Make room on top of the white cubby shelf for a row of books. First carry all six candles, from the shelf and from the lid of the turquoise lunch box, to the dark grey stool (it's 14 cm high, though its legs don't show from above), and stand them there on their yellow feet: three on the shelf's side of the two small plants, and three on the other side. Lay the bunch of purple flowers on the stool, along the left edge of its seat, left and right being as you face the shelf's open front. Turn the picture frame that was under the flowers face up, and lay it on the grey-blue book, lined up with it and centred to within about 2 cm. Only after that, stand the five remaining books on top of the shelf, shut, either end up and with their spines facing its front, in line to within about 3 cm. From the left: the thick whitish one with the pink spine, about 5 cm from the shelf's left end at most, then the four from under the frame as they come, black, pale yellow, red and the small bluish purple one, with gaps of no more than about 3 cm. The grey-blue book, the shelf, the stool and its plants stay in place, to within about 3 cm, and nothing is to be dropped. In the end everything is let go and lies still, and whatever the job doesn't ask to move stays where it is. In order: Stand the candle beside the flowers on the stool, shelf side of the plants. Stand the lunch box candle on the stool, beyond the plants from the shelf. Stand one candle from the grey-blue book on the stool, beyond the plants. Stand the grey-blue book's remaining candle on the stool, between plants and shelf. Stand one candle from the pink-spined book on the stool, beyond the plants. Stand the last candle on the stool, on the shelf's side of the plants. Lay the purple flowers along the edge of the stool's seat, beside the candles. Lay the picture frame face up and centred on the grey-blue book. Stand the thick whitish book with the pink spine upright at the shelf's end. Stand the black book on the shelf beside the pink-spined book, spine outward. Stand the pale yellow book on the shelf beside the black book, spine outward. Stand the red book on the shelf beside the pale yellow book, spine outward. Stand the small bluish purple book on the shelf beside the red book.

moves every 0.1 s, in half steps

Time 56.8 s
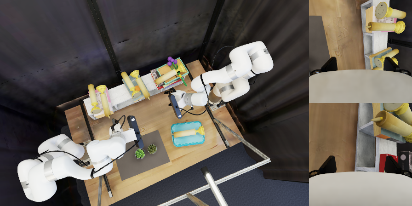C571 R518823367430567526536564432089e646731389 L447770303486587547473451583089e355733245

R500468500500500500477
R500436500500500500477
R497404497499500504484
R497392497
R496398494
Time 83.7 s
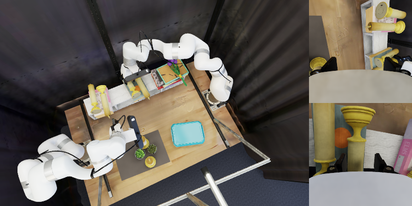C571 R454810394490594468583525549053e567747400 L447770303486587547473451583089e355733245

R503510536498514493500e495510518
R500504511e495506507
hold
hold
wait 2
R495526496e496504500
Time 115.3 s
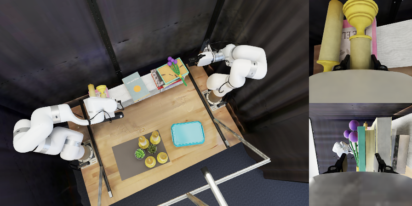C571 R559804428403500475500400499051e617726374 L410815360466586537593525528040e338734294

L506436485494500498490
L525426458486500492490
L532430429476498489490
L537432420475500488490
L537434420475500488490
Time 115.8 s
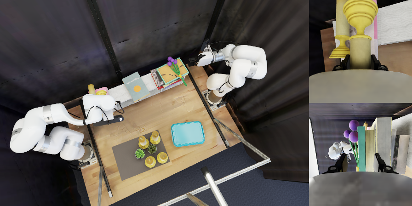C571 R559804428403500475500400499051e617726374 L416799343471594519594524525040e337735295

L537436420475500488490
L536436419473500487490
L536438419473500487490
L536438419475500488490
L534438419474500490490
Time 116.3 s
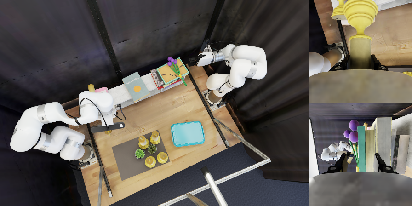C571 R559804428403500475500400499051e617726374 L425783319481598492596521519040e339734296

L534438419472500489490
L534438419472498489490
L534440419472498489490
L534440419472500489490
L532440418474500490490
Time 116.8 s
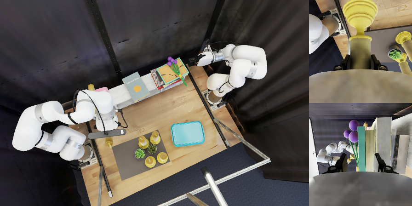C571 R559804428403500475500400499051e617726374 L434767295490593464598516515040e343733297

L527448429478500491490
L524456438480500490490
L514476469490498494490
L502494494
hold
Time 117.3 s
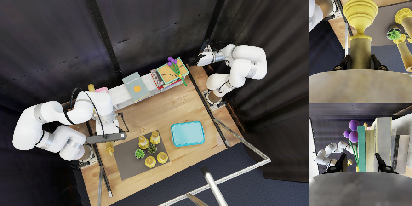C571 R559804428403500475500400499051e617726374 L437760285495589454598513514040e345732298

hold
L502502494498502499490e501498498
L508506475493506497490e501498492
L517512451487508495490e501494486
L522520431482510495490e502494479
L528528417477512493490e504492474
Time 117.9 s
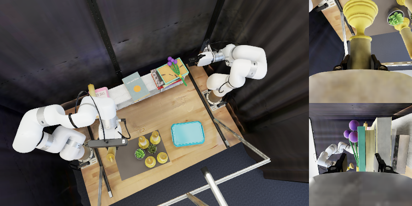C571 R559804428403500475500400499051e617726374 L442761273496582443600508505040e345731294

L534536408471510491490e503490469
L537542405469506492490e505490465
L542550409467500491490e509490465
L546558419467494491490e510490463
L549566433468486494490e514490463
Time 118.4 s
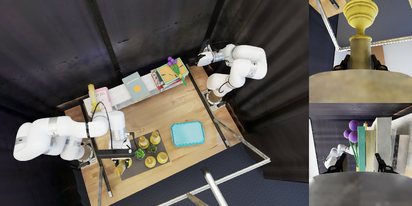C571 R559804428403500475500400499051e617726374 L456771249506559420600496505040e347729286

L551576451469480497490e517490466
L548584469473474498490e519492469
L544590487478470500490e520494471
L536594501482468502490e518494475
L527594513487468506490e519494479
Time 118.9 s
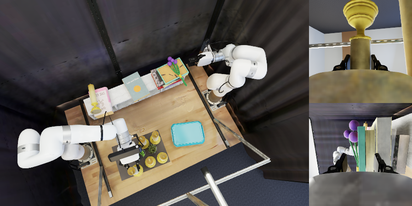C571 R559804428403500475500400499051e617726374 L470791245532539414594495533040e352727278

L515590521493470508490e517496483
L509576521496474505490e514498486
L500560517496482505490e510498491
L496538509499490504490e508498497
L499516504e503500499
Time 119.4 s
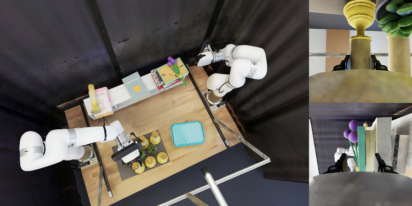C571 R559804428403500475500400499051e617726374 L472805250546537420587499550040e354726275

hold
hold
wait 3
L500504500
L500506500
L500506500
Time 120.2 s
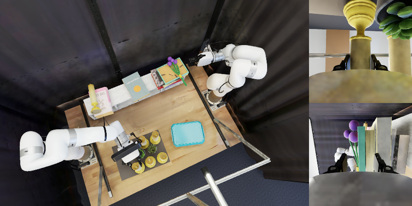C571 R559804428403500475500400499051e617726374 L472806250547538420587499550040e355726275

L500506500
L500506500
L498506499
L500506500
L500504500
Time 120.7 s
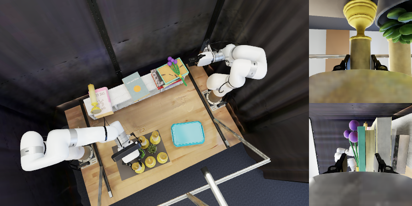C571 R559804428403500475500400499051e617726374 L472807250547538420587499550040e355726275

L500504500
L500506500
L500506500
L498506499
L500500500
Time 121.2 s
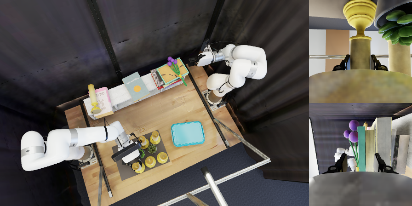C571 R559804428403500475500400499051e617726374 L472808250547537420587499550040e356726276

hold
hold
hold
L500502500500500500526
L500502500500500500526
L500500500500500500523
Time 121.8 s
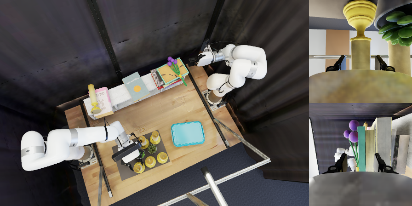C571 R559804428403500475500400499051e617726374 L472808250547538420587499550058e356726276

L500500500500500500507
hold
hold
hold
L488482521
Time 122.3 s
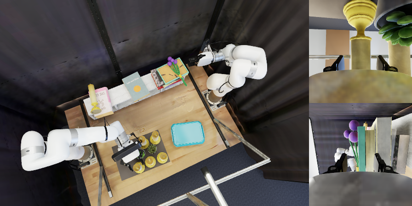C571 R559804428403500475500400499051e617726374 L471808250546538420587500550065e355726275

L475464542
L472444562
L464436570
L466432577
L466434577
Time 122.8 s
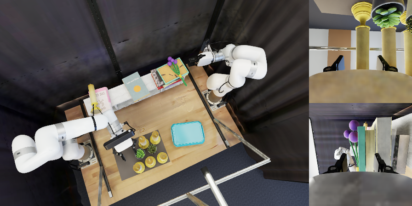C571 R559804428403500475500400499051e617726374 L461794266545538419587500549065e345729272

L470442568
L475448559
L490470532
L502488511
L500500500
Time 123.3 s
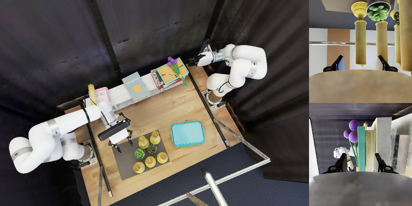C571 R559804428403500475500400499051e617726374 L457786275547538420587499550065e342730271

hold
L498504510503500499500e503500499
L496512537511500498500e511496500
L493522579522498498500e523492500
L485528616533498498500e533488502
L470534649540498501500e541488505
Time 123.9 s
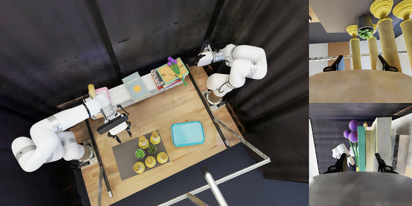C571 R559804428403500475500400499051e617726374 L453792294546553429587488547065e348728272

L450538674545498505500e545488511
L424540691548498510500e547488516
L397538698547500516500e550490521
L371532694544502524500e549492528
L353524679539502528500e543494532
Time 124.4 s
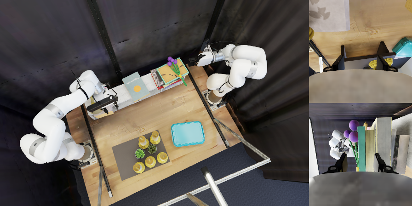C571 R559804428403500475500400499051e617726374 L426804343532585458592483536065e360725277

L344514658534502528500e537498532
L344504631527504530500e531500531
L363496599520504527500e523500528
L395494571512502520500e517502524
L435494539506500513500e509502514
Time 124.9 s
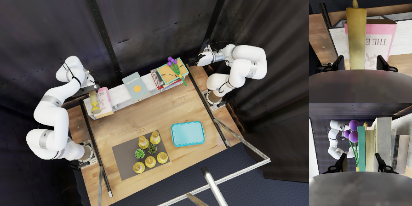C571 R559804428403500475500400499051e617726374 L392805370510596474595498530065e367725284

L477498515e502500505
hold
hold
hold
hold
L501526496e498500499
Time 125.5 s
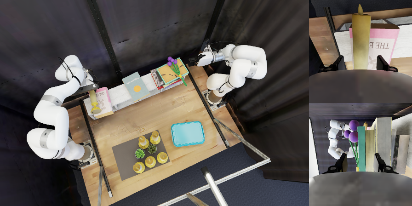C571 R559804428403500475500400499051e617726374 L389805372508597475595500530065e367725285

L503576486e499500497
L502588477e499500497
L502548479e500500500
L501510492
hold
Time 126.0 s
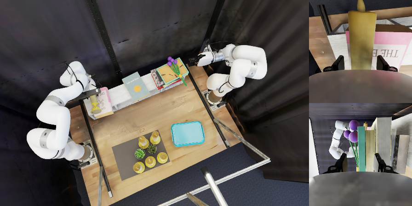C571 R559804428403500475500400499051e617726374 L390818369507597475595500530065e367725285

hold
hold
L500500500501500498460
L500500500500500500460
L500500500500500500460
L500500500500500500460
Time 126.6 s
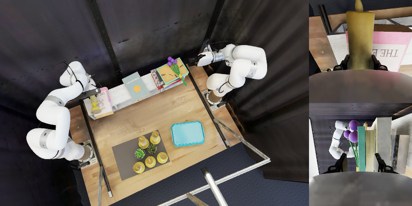C571 R559804428403500475500400499051e617726374 L390817369508597475595500530040e367725284

L500500500500500500460
L500500500500500500460
L505470493497494503490
L511438489494490504490
L522438487495484509490
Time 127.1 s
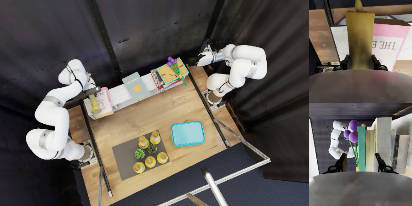C571 R559804428403500475500400499051e617726374 L391812367507596472594503534040e367725284

L530454477490474515490
L535464471485474516490
L532468474485474516490
L532470474485474516490
L532470472485474516490
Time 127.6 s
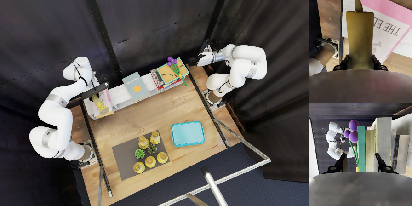C571 R559804428403500475500400499051e617726374 L399801358501591459577525558040e370725286

L532472474487474516490
L532472474488474515490
L532470472486472514490
L531470471485472516490
L531472471485474516490
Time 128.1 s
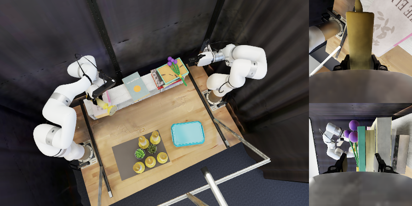C571 R559804428403500475500400499051e617726374 L407794351501585447556543571040e373726289

L532472472485474516490
L531472471485472516490
L531472471485472516490
L531472471485474516490
L531472471486474514490
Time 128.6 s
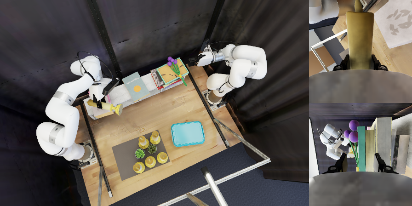C571 R559804428403500475500400499051e617726374 L417786341505576435524563574040e376727291

L531472471486474514490
L531472471485472516490
L531472471485472516490
L529472470485474516490
L529472468485474516490
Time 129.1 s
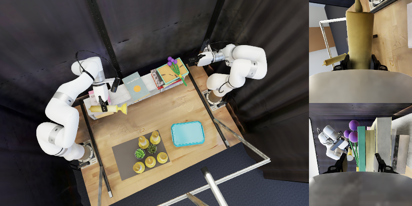C571 R559804428403500475500400499051e617726374 L425778333513567427493574566040e376726290

L529472468486472514490
L529472468484472513490
L529472468483474515490
L530474467485474516490
L530472467486474514490
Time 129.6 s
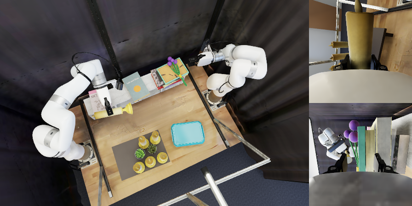C571 R559804428403500475500400499051e617726374 L433771325523559423467580551040e373726287

L528472466484472513490
L528474466483472515490
L525476469486476514490
L523478473489480513490
L513488484493490506490
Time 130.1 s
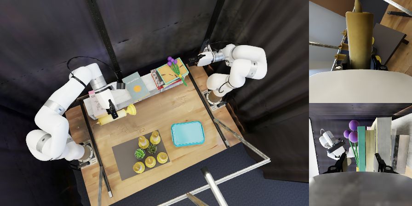C571 R559804428403500475500400499051e617726374 L441764318535552422446579528040e366725281

L502498494
hold
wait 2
L504504495497498503490e501500498
L517518483489494511490e505500498
L532536467479490520490e513500499
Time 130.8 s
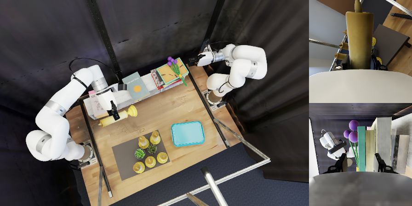C571 R559804428403500475500400499051e617726374 L443765316536551422442578524040e366725280

L542554452468486528490e519500501
L547570441460482538490e523500502
L545580429455482545490e526500504
L540584423451482550490e526502504
L533586421449482553490e525502508
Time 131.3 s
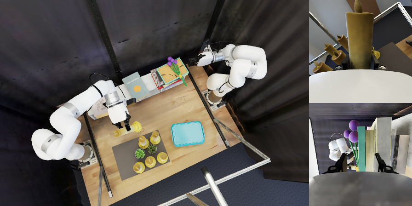C571 R559804428403500475500400499051e617726374 L456784299537530412414547480040e373725281

L524582421452482552490e521502506
L514572426457484550490e518502505
L506560436464488544490e515502506
L501546449472492532490e510502506
L499528470485496518490e507502505
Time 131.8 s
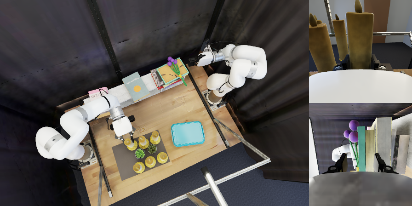C571 R559804428403500475500400499051e617726374 L460799284540515410408504460040e376725283

L498510489493500506490e505500504
hold
hold
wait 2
L501502498
L501504496
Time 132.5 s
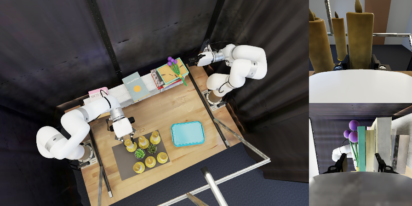C571 R559804428403500475500400499051e617726374 L459800283540514409408500460040e377726283

L501504496
L501504496
L501504496
L500504494
L500504494
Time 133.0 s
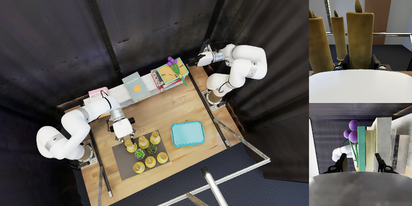C571 R559804428403500475500400499051e617726374 L460801282540513409408500460040e377726283

L502504494
L501502496
L501502496
L501504496
L502504494
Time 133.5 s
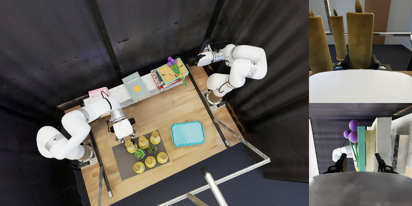C571 R559804428403500475500400499051e617726374 L460802281540514409408500460040e377726283

L502504494
L500504496
L499506497
L500506500
L500506500
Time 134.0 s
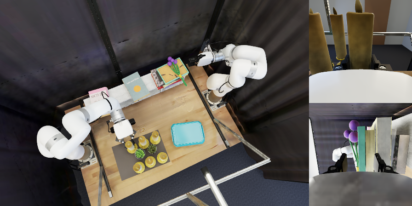C571 R559804428403500475500400499051e617726374 L460803281540513409408500460040e377726284

L501506498
L500500500
hold
hold
hold
L500502500500500500514
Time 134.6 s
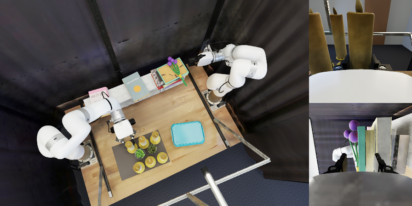C571 R559804428403500475500400499051e617726374 L460803281540513409408500460040e377726284

L500502500500500500512
L500500500500500500511
hold
hold
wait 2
L491480522
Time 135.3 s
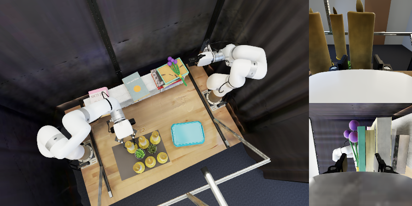C571 R559804428403500475500400499051e617726374 L460802281539513409408500461051e377726284

L480462546
L499448570511496500500
L516440579518496503500
L541438578526496506500
L557442574531496508500
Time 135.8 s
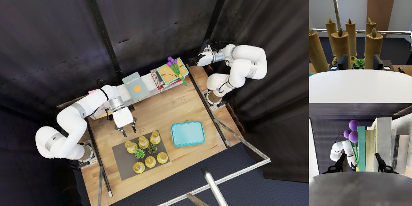C571 R559804428403500475500400499051e617726374 L462790297541524412409500458051e376726283

L562440567532498506500
L564440568533498504500
L561440569532498506500
L564438568532496506500
L557444558528496505500
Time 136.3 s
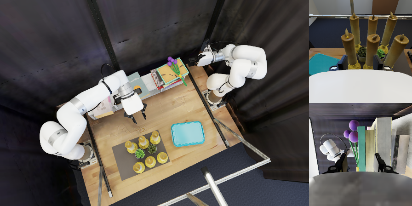C571 R559804428403500475500400499051e617726374 L479775316540554426411504455051e380727290

L548450549525500503500
L528470528513500501500
L512486509
hold
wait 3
L505504508503498499500e501502503
